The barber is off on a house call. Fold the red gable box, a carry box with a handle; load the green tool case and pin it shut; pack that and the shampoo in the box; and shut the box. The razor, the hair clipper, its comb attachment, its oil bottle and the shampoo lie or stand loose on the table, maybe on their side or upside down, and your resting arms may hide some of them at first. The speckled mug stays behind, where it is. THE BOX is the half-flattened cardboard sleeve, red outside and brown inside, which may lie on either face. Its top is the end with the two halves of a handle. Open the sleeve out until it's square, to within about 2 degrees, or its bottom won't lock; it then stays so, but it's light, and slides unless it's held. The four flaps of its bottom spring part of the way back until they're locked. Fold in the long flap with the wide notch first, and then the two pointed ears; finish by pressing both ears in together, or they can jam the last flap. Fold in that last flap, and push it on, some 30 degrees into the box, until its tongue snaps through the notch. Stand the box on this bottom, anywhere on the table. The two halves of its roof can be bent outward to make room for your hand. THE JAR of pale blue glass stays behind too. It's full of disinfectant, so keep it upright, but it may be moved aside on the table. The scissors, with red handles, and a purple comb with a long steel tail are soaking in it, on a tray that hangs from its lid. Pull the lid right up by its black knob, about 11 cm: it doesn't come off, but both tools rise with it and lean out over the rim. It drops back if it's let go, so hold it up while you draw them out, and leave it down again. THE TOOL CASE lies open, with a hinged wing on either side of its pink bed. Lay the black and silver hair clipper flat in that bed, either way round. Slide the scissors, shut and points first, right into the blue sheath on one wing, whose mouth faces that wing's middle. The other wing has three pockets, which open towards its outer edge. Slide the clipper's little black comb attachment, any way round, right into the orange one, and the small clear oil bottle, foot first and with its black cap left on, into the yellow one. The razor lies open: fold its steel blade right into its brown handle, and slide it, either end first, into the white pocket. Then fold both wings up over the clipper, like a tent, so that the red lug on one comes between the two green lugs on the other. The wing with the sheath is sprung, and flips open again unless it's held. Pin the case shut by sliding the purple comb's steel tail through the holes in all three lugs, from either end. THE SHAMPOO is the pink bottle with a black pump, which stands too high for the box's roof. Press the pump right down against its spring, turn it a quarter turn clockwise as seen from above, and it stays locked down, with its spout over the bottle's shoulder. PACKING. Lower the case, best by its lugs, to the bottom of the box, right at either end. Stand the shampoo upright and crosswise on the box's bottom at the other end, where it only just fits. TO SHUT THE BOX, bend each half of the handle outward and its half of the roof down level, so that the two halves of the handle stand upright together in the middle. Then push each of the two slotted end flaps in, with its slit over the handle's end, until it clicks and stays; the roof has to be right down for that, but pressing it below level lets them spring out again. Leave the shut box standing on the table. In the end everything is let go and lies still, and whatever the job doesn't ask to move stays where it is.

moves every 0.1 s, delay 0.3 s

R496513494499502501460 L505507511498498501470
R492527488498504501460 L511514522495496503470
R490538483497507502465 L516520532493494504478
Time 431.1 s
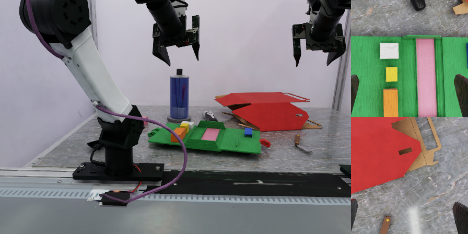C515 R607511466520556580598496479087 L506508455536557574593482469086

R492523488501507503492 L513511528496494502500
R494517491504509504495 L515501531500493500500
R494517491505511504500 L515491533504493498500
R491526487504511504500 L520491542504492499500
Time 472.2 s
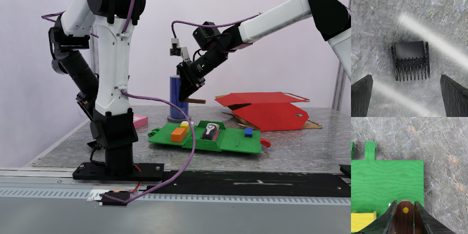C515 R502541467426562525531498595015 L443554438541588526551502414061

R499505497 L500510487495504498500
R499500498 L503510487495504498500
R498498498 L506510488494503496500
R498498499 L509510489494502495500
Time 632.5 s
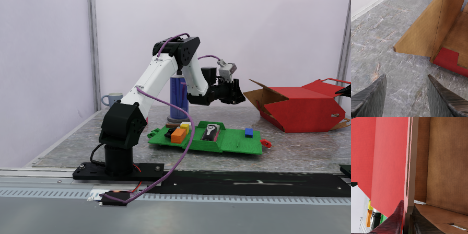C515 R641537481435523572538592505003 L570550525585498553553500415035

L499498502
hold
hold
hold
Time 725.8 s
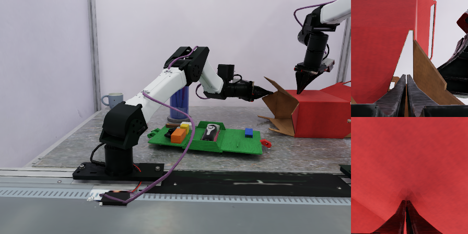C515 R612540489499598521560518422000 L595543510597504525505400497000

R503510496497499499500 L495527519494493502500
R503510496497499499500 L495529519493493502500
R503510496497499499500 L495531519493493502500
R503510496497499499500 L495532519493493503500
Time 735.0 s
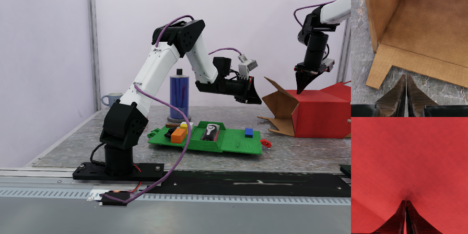C515 R612540489499598521560518422000 L583549498596514523524500403000

R503510496497499499500 L500497498
R503510496497499499500 L501499499
R503510496497499499500
R503510496497499499500 L500502499
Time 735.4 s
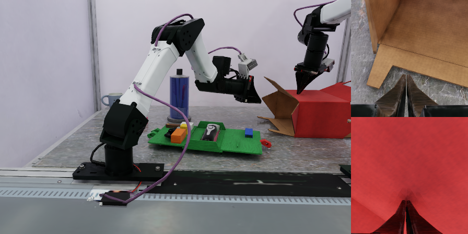C515 R612540489499598521560518422000 L582547498596514524524501403000

R503510496497499499500
R503510496497499499500
R503510496497499499500
R503510496497499499500
R503510496497499499500 L507500501
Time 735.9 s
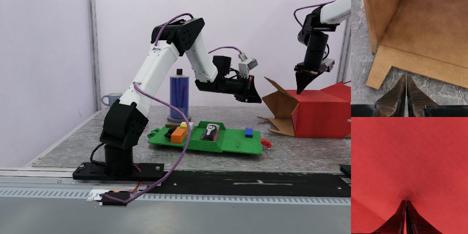C515 R612540489499598521560518422000 L582548497596514524524501403000

R503510496497499499500 L513499503
R503510496497499499500 L519499504
R503510496497499499500 L523499507
R503510496497499499500 L524505509
R503510496497499499500 L522517510496499502500
R504510496497499499500 L514528515494498504500
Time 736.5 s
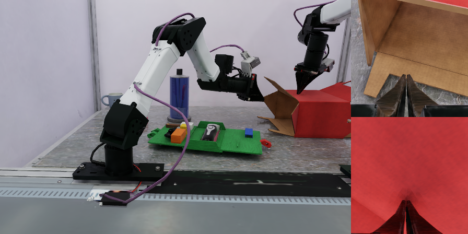C515 R612540489499598521560518422000 L587543497597511523523504403000

R504510496497499499500 L507533519493497504500
R503510496497499499500 L502530524493497504500
R503510496497499499500 L500526527493497504500
R503510496497499499500 L499524529494497504500
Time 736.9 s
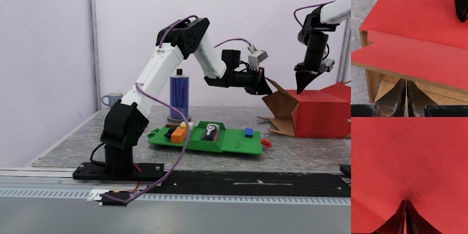C515 R612540489499598521560518422000 L592540499597509523523506403000

R503510496497499499500 L497525529493497504500
R503510496497499499500 L495527530493497504500
R503510496497499499500 L495529529493497504500
R503510496497499499500 L495530527493497504500
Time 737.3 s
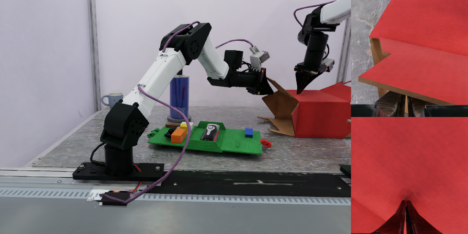C515 R612540489499598521560518422000 L595540505597509525524506403000

R503510496497499499500 L495530524493498504500
R503510496497499499500 L496530521493498504500
R503510496497499499500 L495528516493499504500
R503510496497499499500 L495528514493499503500
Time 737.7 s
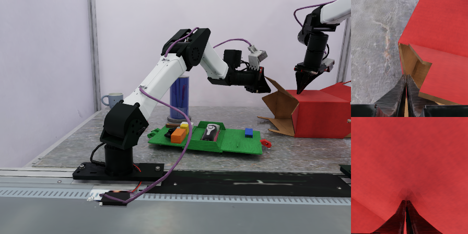C515 R612540489499598521560518422000 L595540512596509527527506404000

R503510496497499499500 L495528513493499503500
R503510496497499499500 L495527515494498503500
R503510496497499499500 L495528516494498503500
R503510496497499499500 L495528515494499503500
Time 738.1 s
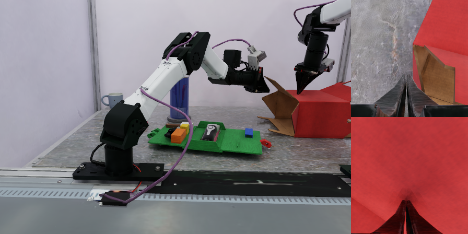C515 R612540489499598521560518422000 L595540515596509528528506404000

R503510496497499499500 L495527513494499503500
R503510496497499499500 L494528510493499503500
R503510496497499499500 L494528507493499503500
R503510496497499499500 L495527506494499503500
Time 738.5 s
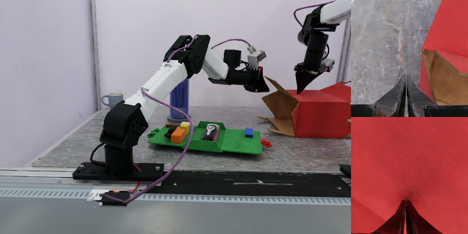C515 R612540489499598521560518422000 L595540518595509529528506404000

R503510496497499499500 L495526506494499503500
R503510496497499499500 L495526506494499503500
R503510496497499499500 L495525506494499503500
R503510496497499499500 L496519504495500502500
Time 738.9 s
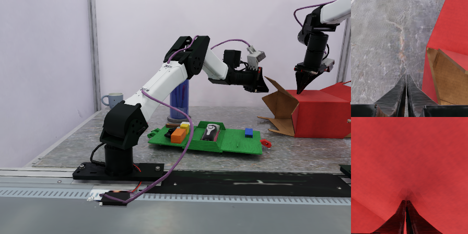C515 R612540489499598521560518422000 L595541518595510529528505404000

R503510496497499499500 L498508501
R503510496497499499500 L500497499
R503510496497499499500 L503491498
R503510496497499499500 L503490498502501498500
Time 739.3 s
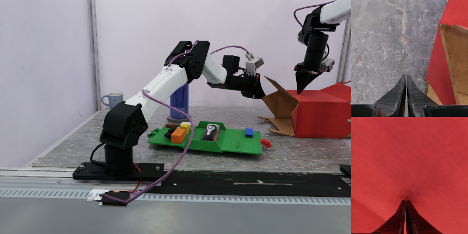C515 R612540489499598521560518422000 L593550520594516530530500405000

R503510496497499499500 L503491498
R503510496497499499500 L502493499
R503510496497499499500 L501493500
R503510496497499499500 L500493500
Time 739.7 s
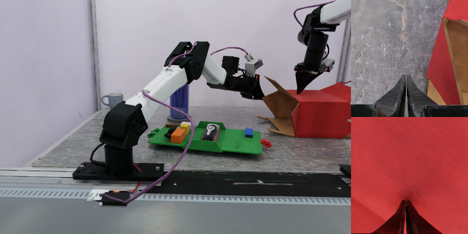C515 R612540489499598521560518422000 L593549520594515529530500404000

R503510496497499499500 L501493500
R503510496497499499500 L500494500
R503510496497499499500 L500495500
R503510496497499499500 L499497500
R503510496497499499500 L499498500
R503510496497499499500 L499498499
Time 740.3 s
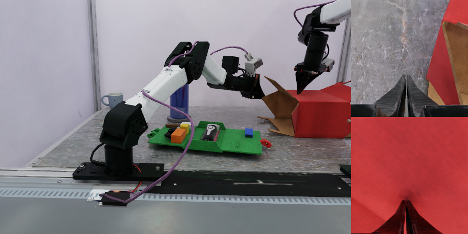C515 R612540489499598521560518422000 L594548520595514529529500404000

R503510496497499499500
R503510496497499499500
R503510496497499499500 L499498500
R503510496497499499500 L500496500
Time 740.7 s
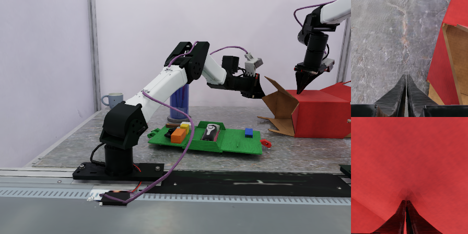C515 R612540489499598521560518422000 L594548520595514529529501404000

R504510496497499499500 L500495500
R504510496497499499500 L500495500
R503510496497499499500 L500496500
R503510496497499499500
R503510496497499499500
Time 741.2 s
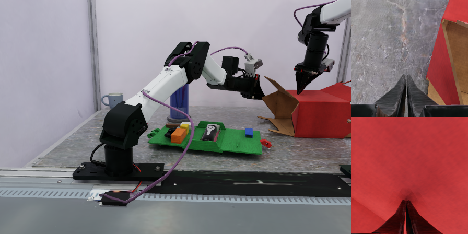C515 R612540489499598521560518422000 L593548520595514529529501404000

R503510496497499499500 L500503500
R503510496497499499500 L499504500
R503510496497499499500 L500503500
R503510496497499499500 L489504499500498500500
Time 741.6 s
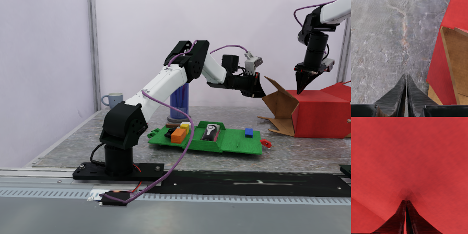C515 R612540489499598521560518422000 L593547520595513529529501404000

R503510496497499499500 L479505497501496498500
R503510496497499499500 L470504496502494497500
R503510496497499499500 L467494500505492494500
R503510496497499499500 L474485497507491492530
R503510496497499499500 L482482491508490491530
R503510496497499499500 L493483485508490491525
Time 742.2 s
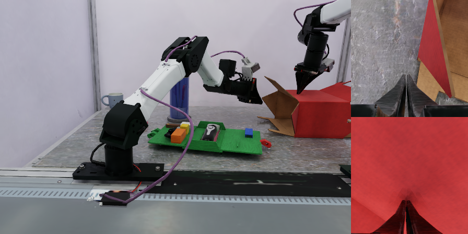C515 R612540489499598521560518422000 L587554515594517531531497405000

R503510496497499499500 L501484484508491491500
R503510496497499499500 L507486484508493492500
R503510496497499499500 L508488489506495494500
R503510496497499499500 L507489492505495495500
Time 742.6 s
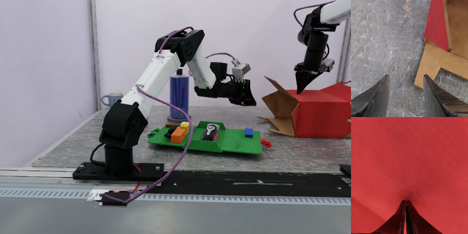C515 R612540489499598521560518422000 L579552512591511540540498409029

R503510496497499499500 L505489496504495495500
R503510496497499499500 L504491496504495496500
R503510496497499499500 L506493494504496496500
R503510496497499499500 L507495493503497497500
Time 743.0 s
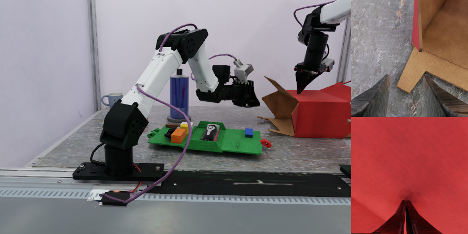C515 R612540489498598521560518422000 L581551507590507543543500410029

R503510496497499499500 L507495492503497497500
R503510496497499499500 L505494495502497497500
R503510496497499499500 L504493498502497497500
R503510496497499499500 L503493500502498498500
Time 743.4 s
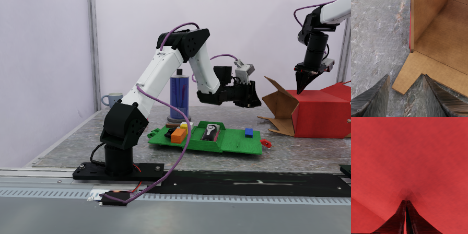C515 R612540489498598521560518422000 L582551505589505545545500411029

R503510496497499499500 L502494501502498498500
R503510496497499499500 L502495500
R503510496497499499500 L502496500
R503510496497499499500 L503497500
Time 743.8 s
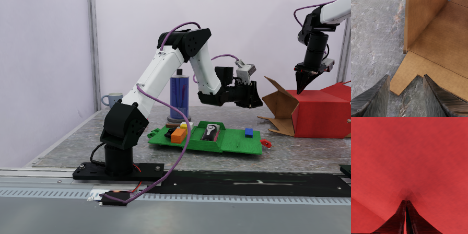C515 R612540489498598521560518422000 L582551505588504547547500412029

R503510496497499499500 L502498499
R503510496497499499500
R503510496497499499500
R503510496497499499500
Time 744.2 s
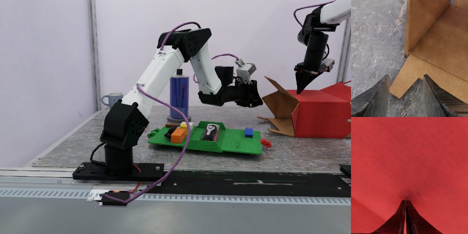C515 R612540489498598521560518422000 L583550505588502548548501412029

R503510496497499499500
R503510496497499499500
R503510496497499499500
R503510496497499499500
R503510496497499499500
R503510496497499499500
R503510496497499499500 L505501503
R503510496497500499500 L510501507
R503510496497499499500 L516501510
R503510496497500499500 L520502513500501500500
R504510496497500499500 L521510512
R504510496497500499500 L518525509496501504500
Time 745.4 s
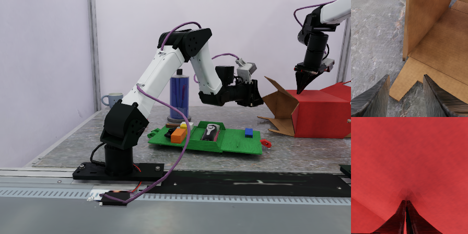C515 R612540489498598521560518422000 L584547505588500548548502412029

R503510496497499499500 L514535507494501505500
R503510496497499499500 L510535505493501506500
R503510496497499499500 L510530506494500505500
R503510496497499499500 L510526506495500504500
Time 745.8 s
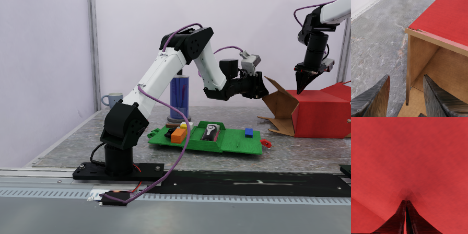C515 R612540489498598521560518422000 L589541508588495547547504412029

R503510496497499499500 L512524507496500503500
R503510496497499499500 L513526507496501504500
R503510496497499499500 L510528506495501504500
R503510496497499499500 L507529504495500504500
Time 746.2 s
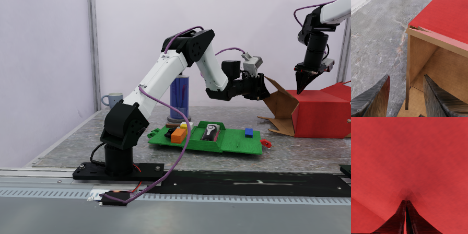C515 R612540489498598521560518422000 L591543509588497547547503412029

R503510496497499499500 L505528502495500504500
R503510496497499499500 L505527501496500504470
R503510496497499499500 L505527502496500504470
R503510496497499499500 L504527502496500504482
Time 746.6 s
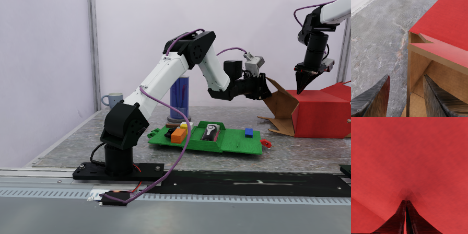C515 R612540489498598521560518422000 L592543510589497546547503412029

R503510494496500499500 L502527503496499504500
R503510494496500499500 L501527502496500504500
R503510494496500499500 L501527502496500504500
R503510494495500499500 L501526502496499504499
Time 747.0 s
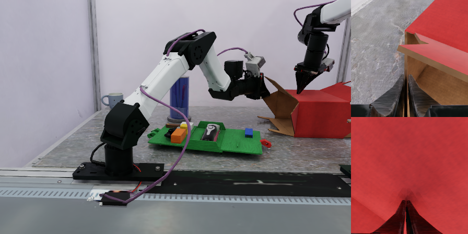C515 R612540490499597522560518422000 L593543510589497546546503411002

R502510493495499500500 L499525501496499504499
R501510492495499500500 L499526500496499505499
R501510492495499500500 L499525500496499504499
R501510492495499500500 L498525499496499505499
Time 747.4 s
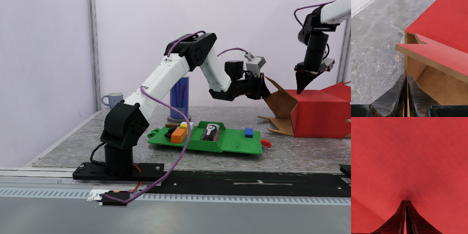C515 R612540490499597523560519422000 L594543511589496546546502411002

R501510492495499500500 L498525499496499505499
R501510492495499500500 L498525499495499505499
R501510492495499500500 L498525499495499505499
R501510492495499500500 L498525499496499505499
R501510492495499500500 L498525499496499505499
R501510492495499500500 L498524499496499505499
R501510492495499500500 L498525499496500505499
R500510492495499500500 L498525499496499505517
R501510492495499500500 L498525499496499505517
R501510492495499500500 L498524499496500505514
R501510492495499500500 L499503498
R501510492495499500500 L501478499504501497500
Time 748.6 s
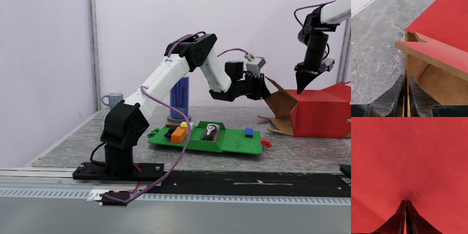C515 R612540490499597523560519422000 L594549511588500547547501412017

R501510492495499500500 L502469500506501495500
R501510492495499500500 L502469500506501495500
R501510492495499500500 L502470500505501495500
R500510492495499500500 L502471500505501495500
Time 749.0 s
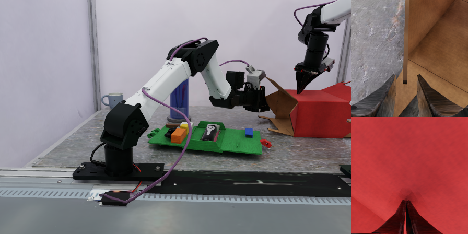C515 R612540490499597523560519422000 L593558510588508547547499412018

R501510492495499500500 L502474501504501495500
R501510492495499500500 L501483500503501497500
R501510492495499500500 L500495500
R501510492495499500500 L500505499
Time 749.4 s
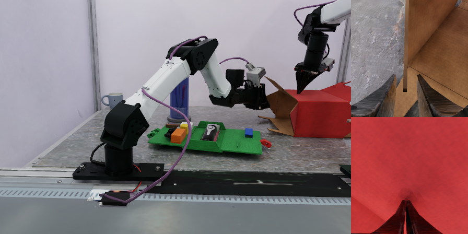C515 R612540490499597523560519422000 L593551511588503547547501412018

R501510492495499500500 L500509502
R501510492495499500500 L499509504498501501500
R501510492495499500500 L499509506
R501510492495499500500 L499510509498502501500
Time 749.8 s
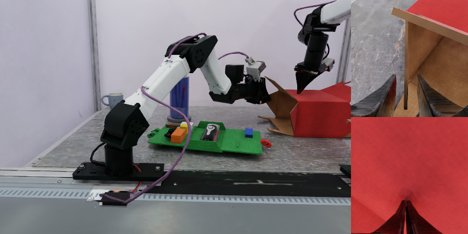C515 R612540490499597523560519422000 L594548511589500546546502411018

R500510492495499500500 L500510510498502501500
R501510492495499500500 L500510512498503501500
R501510492495499500500 L497517513497502502500
R501510492495499500500 L495524514496503504500
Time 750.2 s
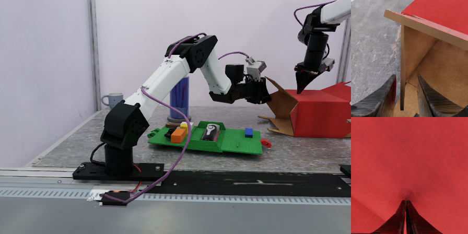C515 R612540490499597523560519422000 L595546510590499544544503410018

R501510492495499500500 L494531514494503505500
R501510492495499500500 L495534513494503505500
R501510492495499500500 L496535512494503505500
R501510492495499500500 L496534512494504505500
